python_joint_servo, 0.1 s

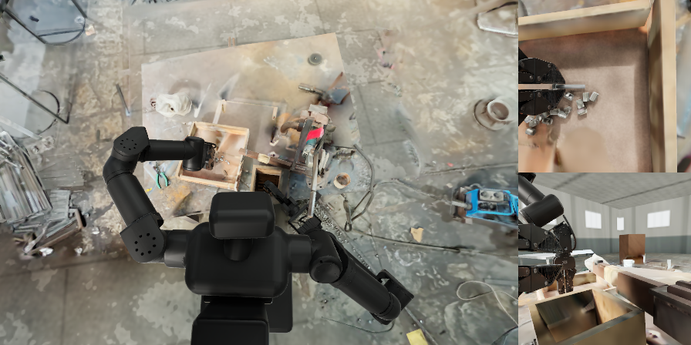R joints 49 -52 11 -138 -109 0 11, 278 -79 210, 70 70 -14, -10 -10 -99, 17. L joints -94 38 -128 -103 -146 -42 34, 407 215 29, -1 0 -100, 99 -16 -1, 9. Camera 1 -44 1254, 30 1 -95, 6 -100 1
right.servo_j([0.861, -0.905, 0.188, -2.415, -1.907, -0.007, 0.193])
right.gripper.move(0.017)
left.servo_j([-1.636, 0.661, -2.238, -1.801, -2.543, -0.739, 0.591])
left.gripper.move(0.009)

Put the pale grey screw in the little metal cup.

left.servo_j([-1.734, 0.702, -2.233, -1.895, -2.525, -0.781, 0.634])
left.gripper.move(0.000)
